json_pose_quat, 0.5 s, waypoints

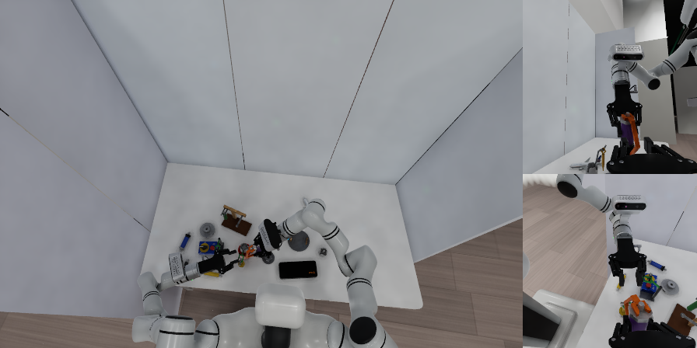R 281 55 235, -18 57 -80, 95 31 0, 28. L 254 136 230, 30 -95 10, -95 -30 0, 30. Camera 27 21 1349, 46 1 -89, 1 -100 -1
{"right": {"position": [0.281, 0.055, 0.235], "rotation": [0.254, -0.557, -0.768, -0.185], "gripper": 0.028}, "left": {"position": [0.254, 0.136, 0.230], "rotation": [0.437, 0.540, -0.396, 0.601], "gripper": 0.030}}

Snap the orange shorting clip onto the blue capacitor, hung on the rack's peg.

{"right": {"position": [0.281, 0.055, 0.236], "gripper": 0.000}, "left": {"position": [0.250, 0.110, 0.233], "rotation": [0.389, 0.599, -0.304, 0.630], "gripper": 0.020}}
